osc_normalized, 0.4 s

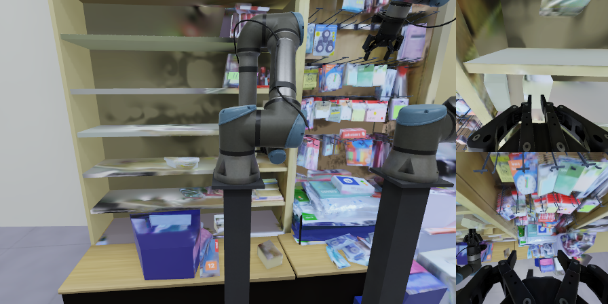R 371 -352 1025, 48 1 -88, 0 -100 0, 88. L 523 108 727, 93 4 36, -4 100 -1, 23. Camera -716 333 887, 97 -2 -25, -2 -100 0

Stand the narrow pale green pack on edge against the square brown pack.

[0.000, 0.000, 0.000, 0.000, 0.000, 0.000, -1.00, 0.135, 0.007, 0.003, 0.000, 0.000, 0.000, 0.46]
